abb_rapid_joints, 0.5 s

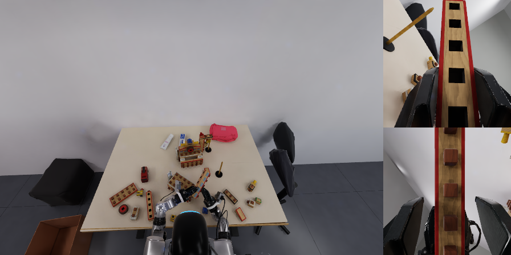R joints -7 -10 -4 -6 93 32 40, 285 -74 148, 68 46 57, 53 22 -82, 50. L joints -27 5 4 -18 -83 61 4, 286 -31 161, 50 -86 9, -52 -21 83, 32. Camera -61 -8 1004, 70 1 -72, 2 -100 1
T_ROB_R: MoveAbsJ [-6.8,-10.1,-4.1,-5.5,92.8,32.3,40.0], vmax, fine, tool0;
T_ROB_R: g_MoveTo 50.1;
T_ROB_L: MoveAbsJ [-27.1,5.2,3.9,-18.4,-83.0,60.7,4.0], vmax, fine, tool0;
T_ROB_L: g_MoveTo 31.6;

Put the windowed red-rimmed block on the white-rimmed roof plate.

T_ROB_R: MoveAbsJ [-12.0,-8.6,-3.8,-4.9,94.4,31.5,34.8], vmax, fine, tool0;
T_ROB_R: g_MoveTo 49.6;
T_ROB_L: g_MoveTo 0.4;
